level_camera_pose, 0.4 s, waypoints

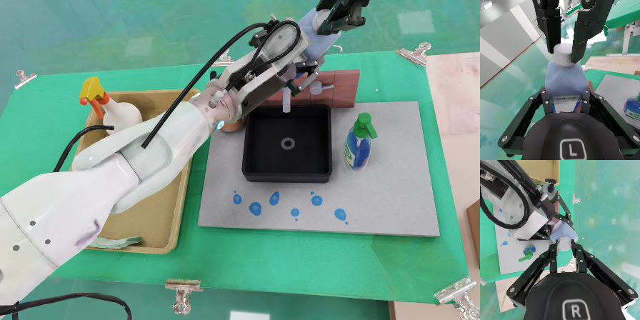R 62 378 427, -28 88 38, 9 -38 92, 32. L 45 460 469, 61 31 73, 57 47 -68, 61. Camera 700, -17 88 45, 98 19 0
R515595357472588538509462592032 L511615367561531573557547432061

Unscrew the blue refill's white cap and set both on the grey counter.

R517591356473588539492458590000 L512615367561531573557547432021
